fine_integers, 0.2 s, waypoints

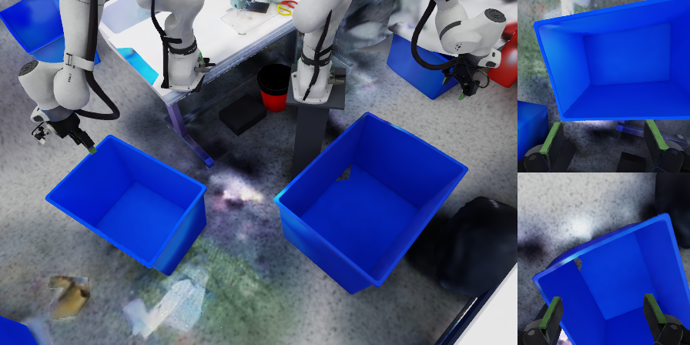R -54 -837 781, 4 -7 -100, -83 -55 0, 85. L -519 520 783, -14 -13 -98, 46 87 -18, 85. Camera -1141 -247 1802, 51 10 -86, 15 -99 -3
-5429,-83721,78107,27309,-14680,1034,8489,-51905,52050,78339,-7313,-29338,2460,8505

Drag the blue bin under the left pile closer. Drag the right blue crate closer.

-13617,-80137,76099,26166,-16374,1266,8560,-52293,48375,73847,-6985,-29575,2218,8503
